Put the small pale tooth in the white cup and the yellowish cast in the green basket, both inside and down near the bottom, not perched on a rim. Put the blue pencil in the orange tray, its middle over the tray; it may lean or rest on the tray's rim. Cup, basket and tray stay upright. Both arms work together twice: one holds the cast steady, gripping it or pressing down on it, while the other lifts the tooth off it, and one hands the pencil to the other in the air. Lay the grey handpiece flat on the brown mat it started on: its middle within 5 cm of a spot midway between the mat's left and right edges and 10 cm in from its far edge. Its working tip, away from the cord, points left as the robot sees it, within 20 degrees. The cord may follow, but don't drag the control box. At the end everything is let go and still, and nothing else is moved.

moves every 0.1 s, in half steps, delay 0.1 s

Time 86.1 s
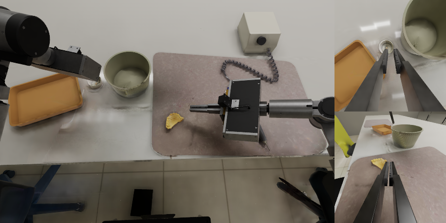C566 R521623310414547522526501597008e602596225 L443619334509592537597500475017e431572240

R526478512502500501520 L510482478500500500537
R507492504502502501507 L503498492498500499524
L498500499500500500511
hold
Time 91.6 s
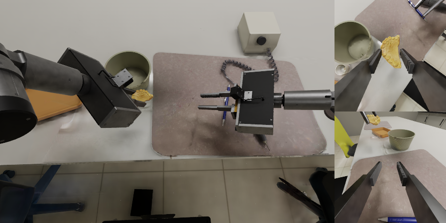C566 R525618312414546522525500597032e605594227 L483606309539586532563500423037e410577244

hold
hold
L498500511500496500500e503496502
L492500542500486500500e510488506
L482502576500474500500e519480512
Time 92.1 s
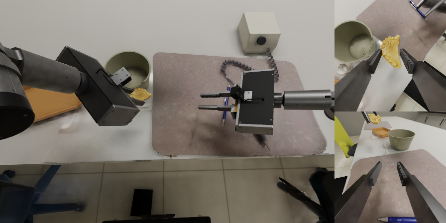C566 R525618312414546522525500597032e605594227 L482607311538587532565500424037e410576245

L475504598501466498500e526472514
L469506604503464499500e529468514
L465512599500464500500e532464516
L468516584500466500500e532464513
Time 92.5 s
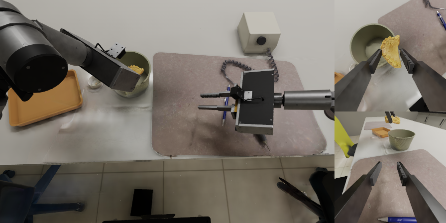C566 R525618312414546522525500597032e605594227 L475608331529587541582500443037e415571248

L471518564499472502500e529468511
L478516543499482502500e523474508
L488510523499490502500e514486504
L496504510e506492502
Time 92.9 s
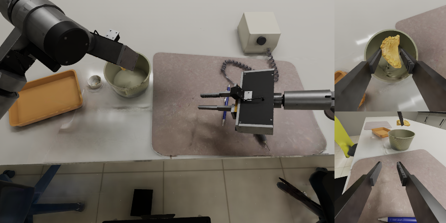C566 R525618312414546522525500597032e605594227 L470612344520587545591500459037e421565250

hold
hold
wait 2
L500512500
L502524501
